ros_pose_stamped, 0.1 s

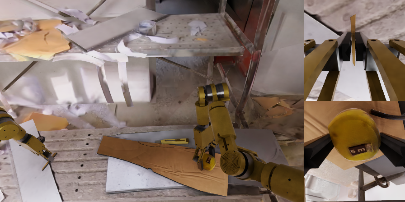R 452 -239 47, -21 -16 -96, 65 -76 -2, 72. L 487 500 60, 16 -6 -99, -38 -92 -1, 6. Camera -43 3 935, 72 0 -69, -1 -100 -2
right_pose: {position: {x: 0.4518, y: -0.2389, z: 0.0469}, orientation: {x: 0.928, y: 0.346, z: -0.130, w: 0.040}}
right_gripper: {position: 0.0715}
left_pose: {position: {x: 0.4868, y: 0.4998, z: 0.0601}, orientation: {x: 0.977, y: -0.195, z: 0.085, w: 0.014}}
left_gripper: {position: 0.0064}

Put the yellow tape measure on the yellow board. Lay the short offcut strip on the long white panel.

right_pose: {position: {x: 0.4554, y: -0.2263, z: 0.0352}, orientation: {x: 0.921, y: 0.366, z: -0.129, w: 0.044}}
right_gripper: {position: 0.0503}
left_pose: {position: {x: 0.4588, y: 0.5144, z: 0.0590}, orientation: {x: 0.993, y: -0.084, z: 0.086, w: 0.004}}
left_gripper: {position: 0.0015}
